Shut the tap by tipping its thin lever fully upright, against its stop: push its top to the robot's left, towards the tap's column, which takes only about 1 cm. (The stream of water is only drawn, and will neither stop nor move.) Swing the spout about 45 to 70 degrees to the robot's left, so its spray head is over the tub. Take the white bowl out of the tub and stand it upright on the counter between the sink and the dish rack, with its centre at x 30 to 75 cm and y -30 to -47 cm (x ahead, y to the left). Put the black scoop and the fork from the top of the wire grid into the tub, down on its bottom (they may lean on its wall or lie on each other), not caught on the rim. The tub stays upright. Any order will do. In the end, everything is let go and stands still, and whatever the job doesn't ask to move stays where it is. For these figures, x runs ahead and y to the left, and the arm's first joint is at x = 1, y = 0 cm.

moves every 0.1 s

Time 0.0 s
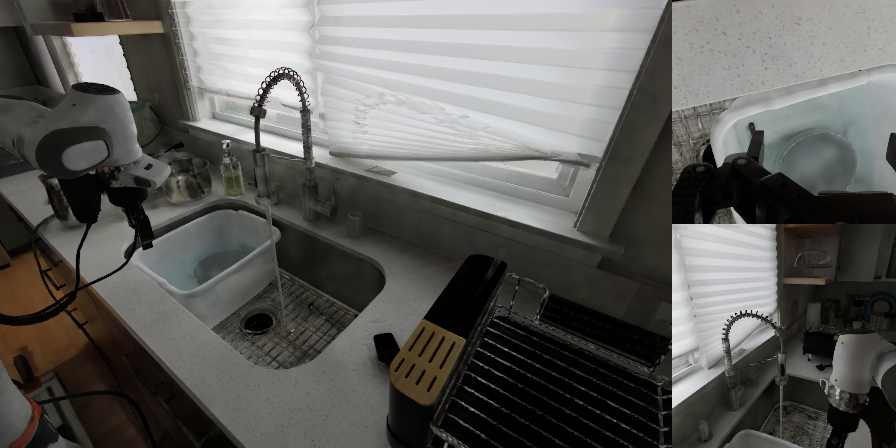C532 R385611413484598514436478574084e361503298

R501511508499493497500
R501521516498485495500
R502531524497479492492
R502536530496475491492
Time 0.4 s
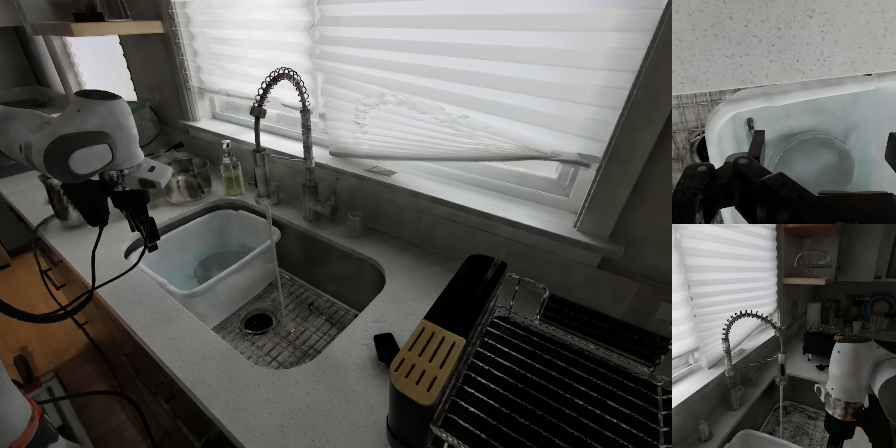C532 R385616415488599511426483566079e363502304

R502537534495474492490
R502537536495473492500
R503536537495473492493
R503536537496474492500
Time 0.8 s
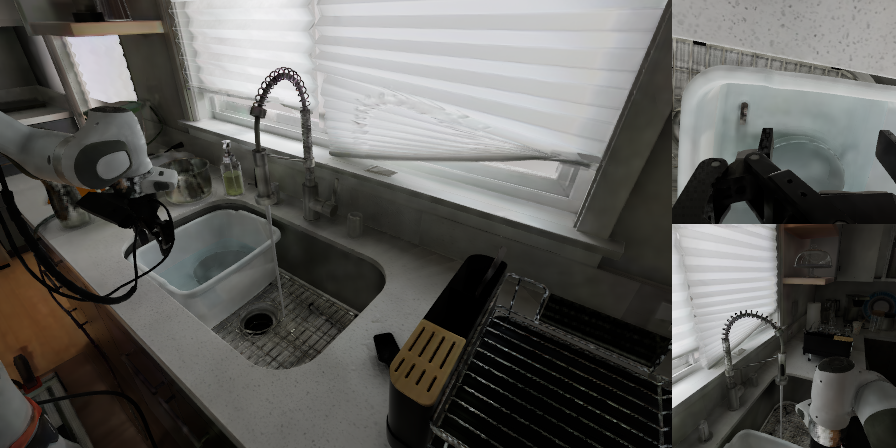C532 R385627423495600504411494545070e370502320

R503535537496474492492
R504535537496474492500
R504535538496474492493
R504535539496474492500
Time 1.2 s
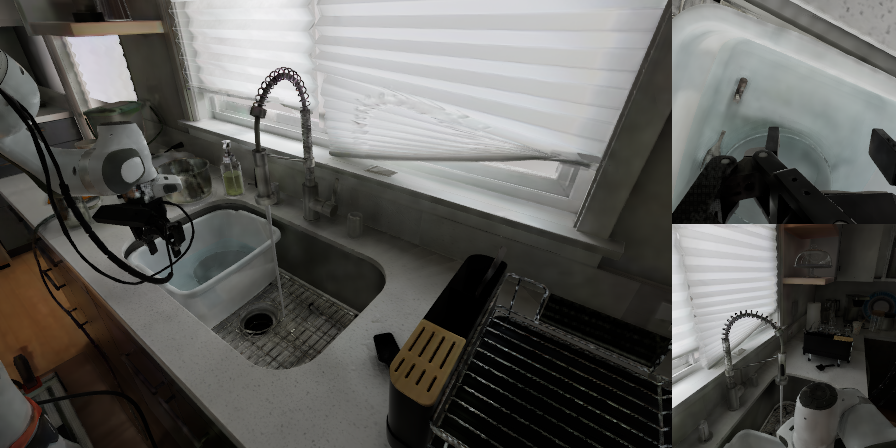C532 R386637431505600499402505521062e377504335

R503535539496474493493
R502535540496474493500
R500535540496473493493
R499535540497473492500
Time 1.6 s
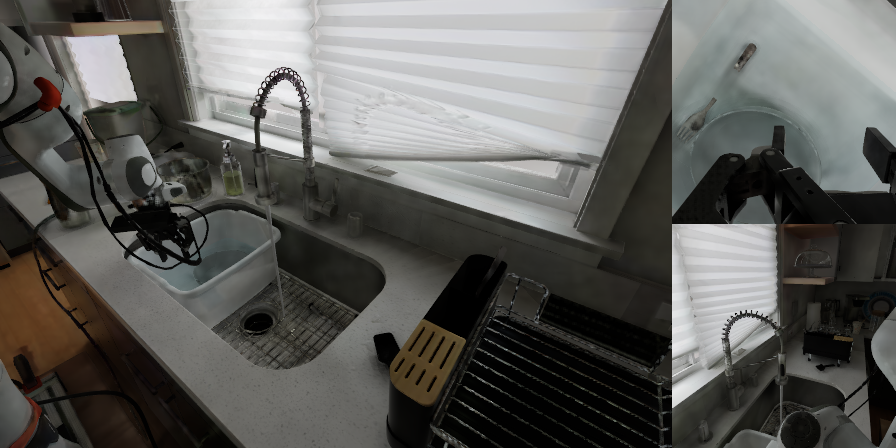C532 R386647440513599497401513495055e383510349

R500533538497475492493
R501529535497478493500
R503524531497481494500
R504515523498487495500
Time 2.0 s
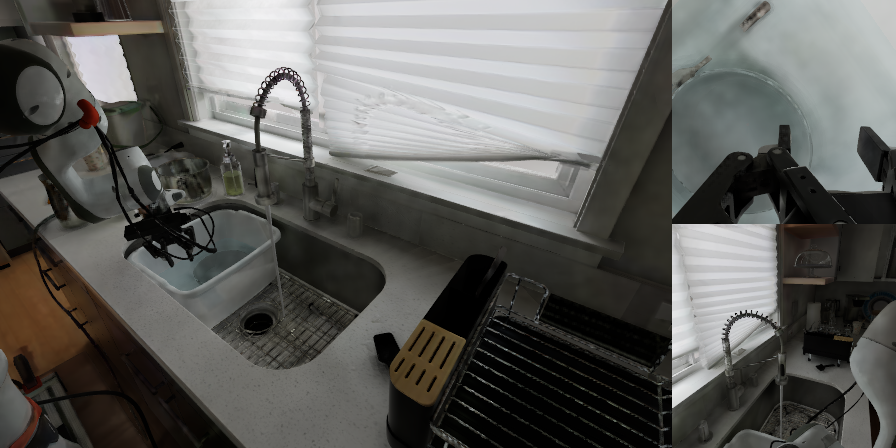C532 R385656449519598498405518474049e386517359

R505511519498489495500
R506508516498490495500
R506507514498491495500
R506507512498492495500
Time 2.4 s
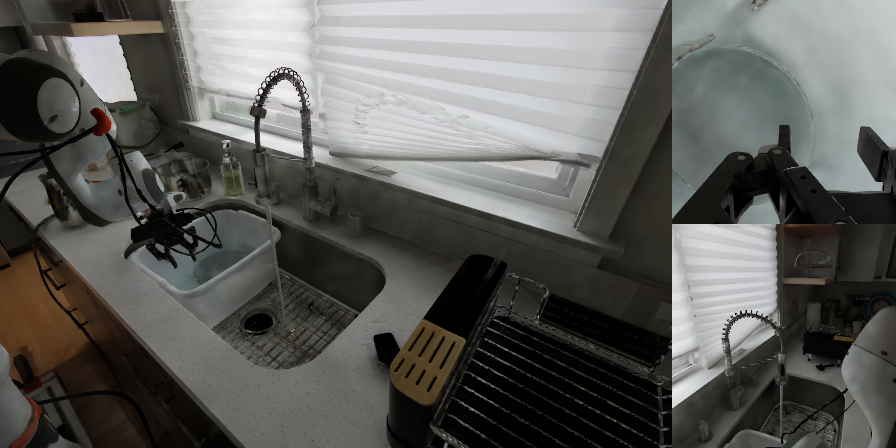C532 R384660452522598499408520466049e386520363

R505506511498492495500
R505506511498492495500
R505505511498493495500
R506504510498493495500
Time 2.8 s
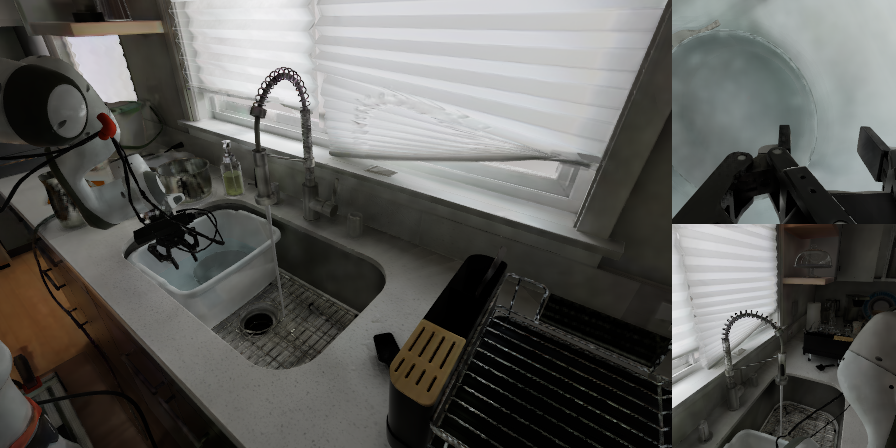C532 R384662454524597500411522460049e386522366

R506502508499495496500
R506500506499496497500
R506499505499497497500
R506498504499498497500
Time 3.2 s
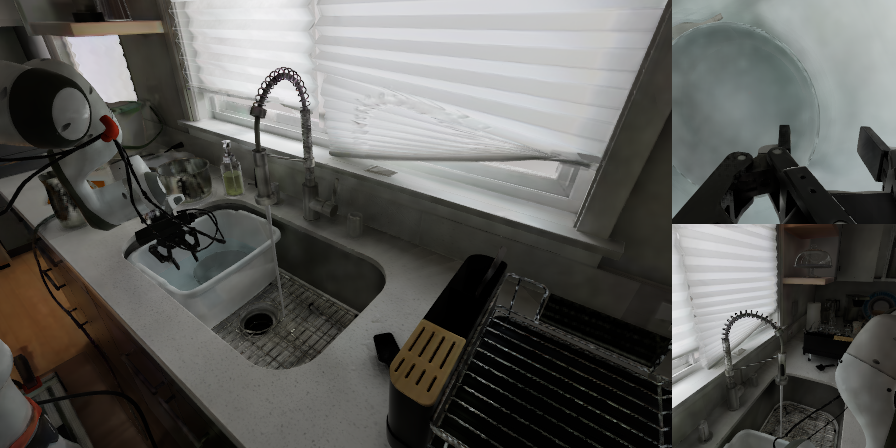C532 R384663455525597500412522458049e386523367

R506498504499498497500
R504498503
R503499502
hold
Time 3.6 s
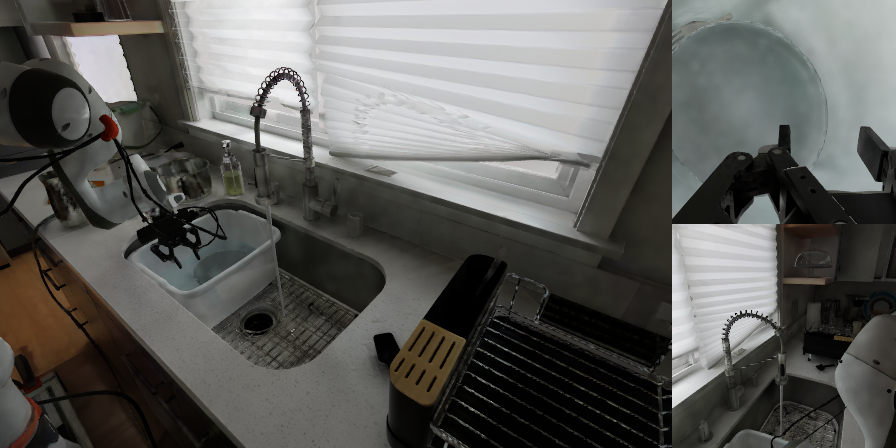C532 R386662456527596500413524457049e386524367

hold
hold
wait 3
R500512501
R501522503
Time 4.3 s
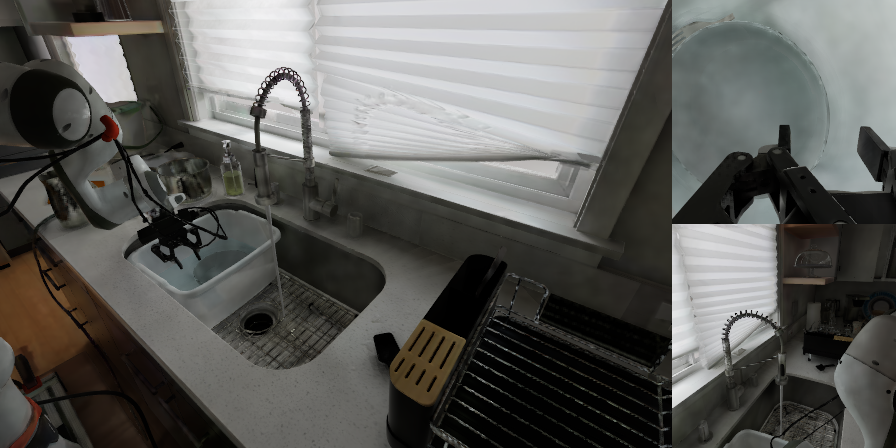C532 R386663456528596499414524456049e386524368

R502530504
R500525505
R499523506502502501500
R498519506503502501500
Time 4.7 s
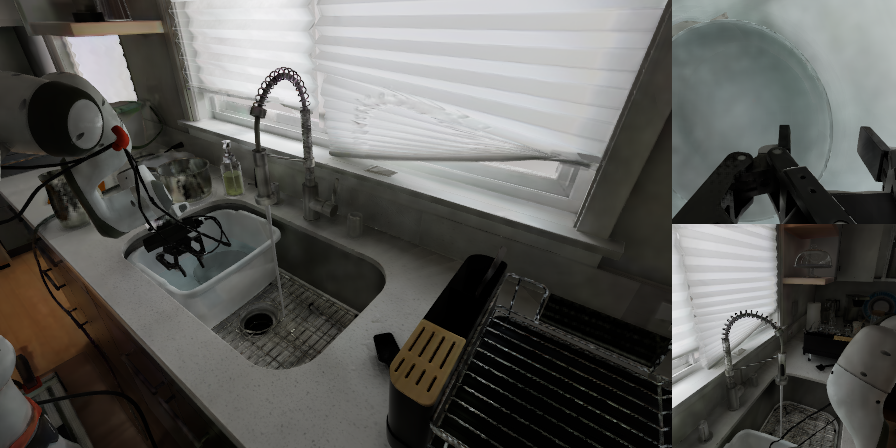C532 R387671456528596498414524455049e386528372

R498517506503502501500
R498515505503502502500
R498513505503502502500
R498512505503502501500
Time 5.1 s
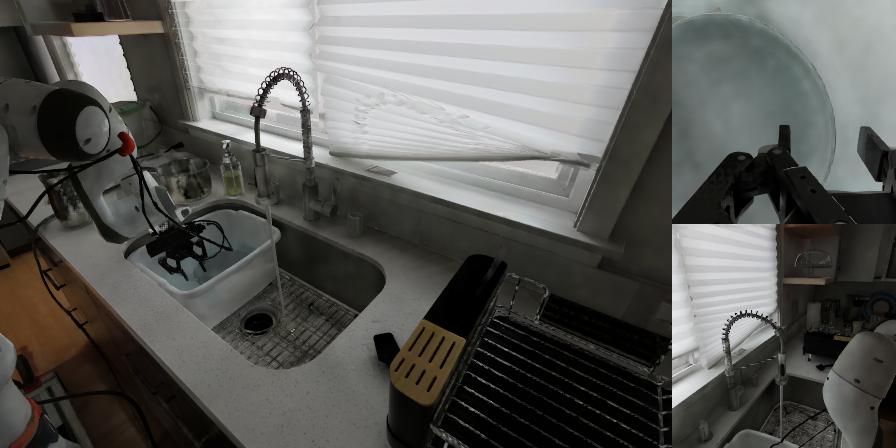C532 R388675456528596498414524455049e387531374

R498511505503502501500
R498511504503502501500
R497510504503502501500
R497507504503502501500
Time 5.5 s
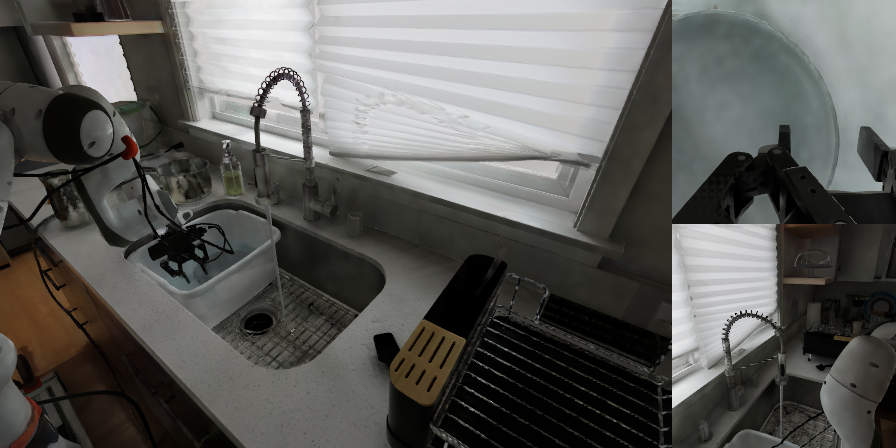C532 R388678456528596498414524455049e387533375

R497504504503502502500
R496502504503502502500
R497501504503502502500
R497501502
